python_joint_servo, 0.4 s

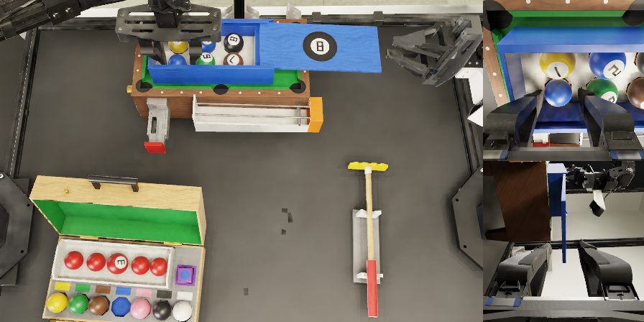R joints -88 15 51 -87 -91 -67, 260 -254 153, 1 100 6, 0 -6 100, 29. L joints 34 18 -8 -1 80 -53, 249 102 146, -3 -1 -100, -3 -100 1, 38. Camera -144 -2 782, 33 0 -95, -1 -100 -1
right.servo_j([-1.540, 0.256, 0.898, -1.525, -1.585, -1.163])
right.gripper.move(0.029)
left.servo_j([0.591, 0.319, -0.138, -0.020, 1.404, -0.933])
left.gripper.move(0.038)

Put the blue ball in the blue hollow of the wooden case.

left.servo_j([0.591, 0.322, -0.144, -0.017, 1.414, -0.937])
left.gripper.move(0.000)
